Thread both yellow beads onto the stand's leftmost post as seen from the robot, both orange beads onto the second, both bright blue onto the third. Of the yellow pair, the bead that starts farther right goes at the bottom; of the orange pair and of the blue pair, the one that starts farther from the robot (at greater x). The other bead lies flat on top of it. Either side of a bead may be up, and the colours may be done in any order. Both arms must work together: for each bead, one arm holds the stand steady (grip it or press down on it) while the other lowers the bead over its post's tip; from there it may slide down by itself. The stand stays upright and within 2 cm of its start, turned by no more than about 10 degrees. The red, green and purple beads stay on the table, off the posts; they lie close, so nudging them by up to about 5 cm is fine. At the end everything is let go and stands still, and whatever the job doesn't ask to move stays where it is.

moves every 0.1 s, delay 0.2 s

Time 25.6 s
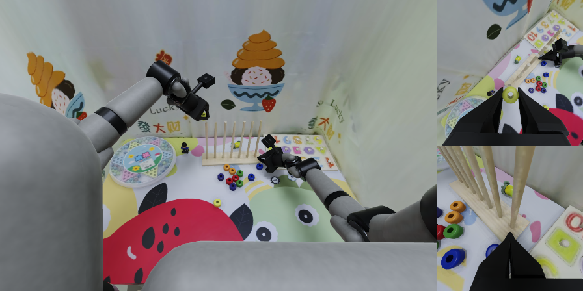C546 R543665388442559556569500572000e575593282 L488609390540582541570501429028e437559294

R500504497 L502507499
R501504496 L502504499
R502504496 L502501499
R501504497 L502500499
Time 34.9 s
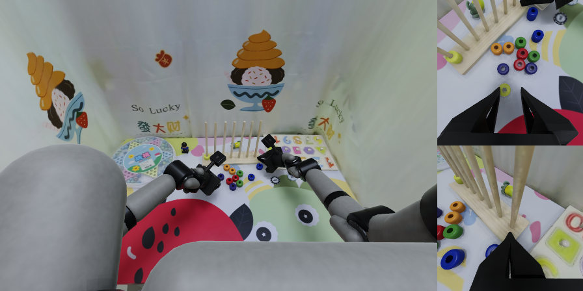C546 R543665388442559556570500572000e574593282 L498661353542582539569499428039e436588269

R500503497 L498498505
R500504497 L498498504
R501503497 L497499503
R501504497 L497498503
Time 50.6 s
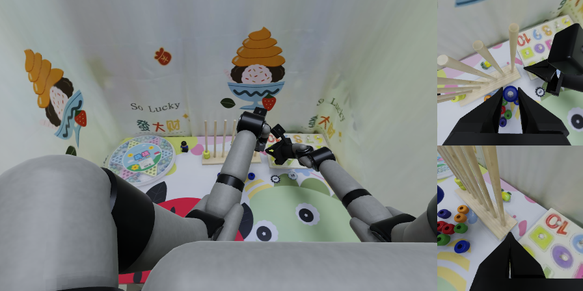C546 R548655390443560555569500572000e583593280 L532633381524582552591500458028e491595284

R491512502 L483471498500515501490
R494507502 L481472500500515501490
R496503503 L478474502500514501490
R499500505 L478475501500514501490
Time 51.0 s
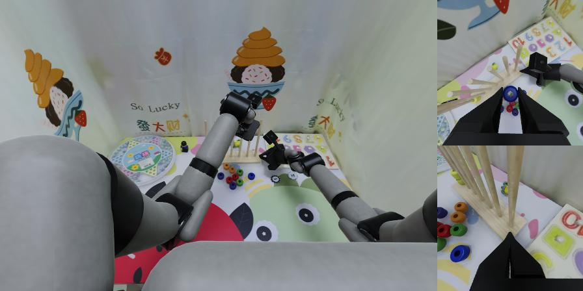C546 R544662389443562554570502572000e578594281 L525620382534582547581500441028e475591290

R499501504 L477478506500510501490
R500500504 L476481512500505501490
R500499505 L479485512
R500499504 L488493506e484483506
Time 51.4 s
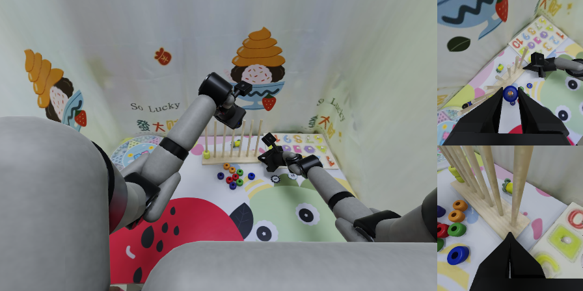C546 R543664388442562554570502572000e577594282 L515610385539582542572501431028e460582295

R500500503 L493501506499503499490e489486505
R500501502 L492505510
R500502501 L493507509
R501502500 L496504507
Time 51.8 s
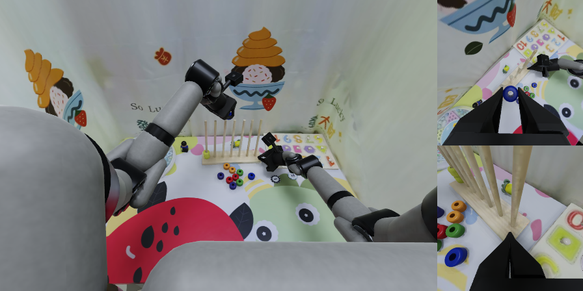C546 R543664389442561555570502572000e576594282 L509606390541581542571501430028e455576298

R501502500 L500502503
R501502501 L502506500
R501502501 L504509498
R502504500 L504512497
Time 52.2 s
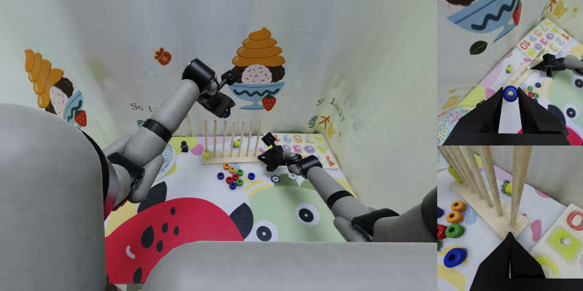C546 R543664389442561555570501572000e576594283 L507607393540582542571501429028e455574299

R502505499 L504511498
R502505498 L505513497
R502505498 L505511497
R501504498 L505507496
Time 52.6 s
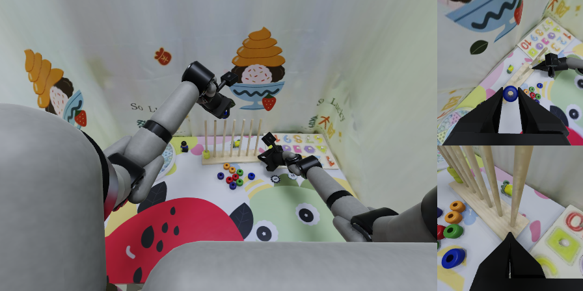C546 R543664390442560555569500572000e576594283 L506609394540581542571501429028e455574299

R502504498 L505505496
R501504498 L505504496
R500504498 L505504496
R500504498 L505504496
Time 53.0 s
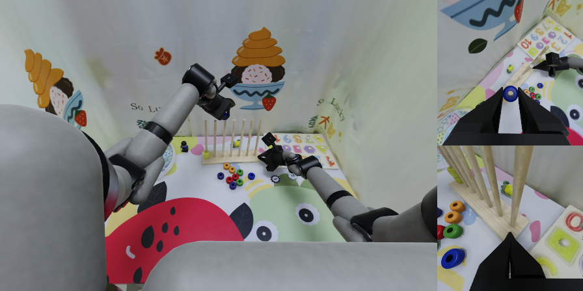C546 R543664390442560555569500572000e576594283 L506610394540582542571501429028e455575299

R501504498 L504504497
R501504498 L503503498
R501504498 L502501499
R501504498
R501504498
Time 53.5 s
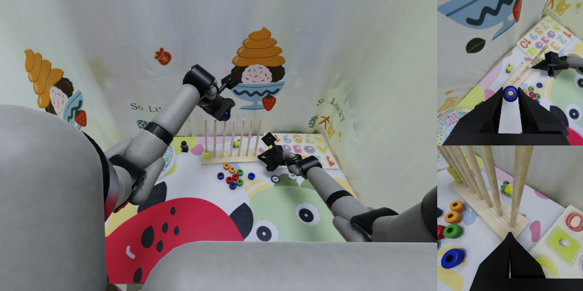C546 R543664390442560555569500572000e576594283 L507611393541582541570501429028e455575299

R501504498
R500504498
R500504498 L501504503
R501504498 L501506506
R501504498 L500506505
R501504498 L500505502
R501504498 L500505502
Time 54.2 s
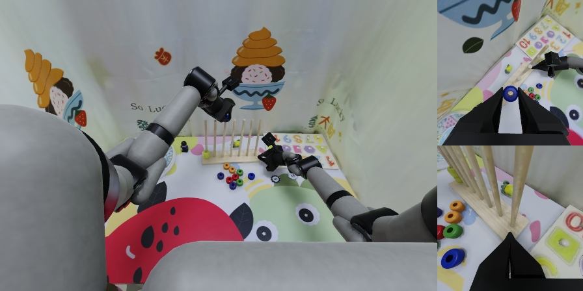C546 R543664390442560555569500572000e576594283 L508613394542582540570499429028e456575299

R501504498 L499507502
R501504498 L498507502
R501504498 L497509501
R501504498 L497511500
